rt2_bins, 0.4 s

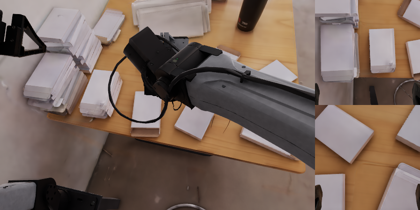R 351 53 122, 60 6 -80, 12 -99 2, 98. L 274 350 298, 45 -1 -89, -2 -100 0, 98. Camera 63 1 546, 43 18 -88, 20 -98 -10

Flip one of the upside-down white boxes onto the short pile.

0 122 158 107 127 120 133 0 128 128 128 128 128 128 0
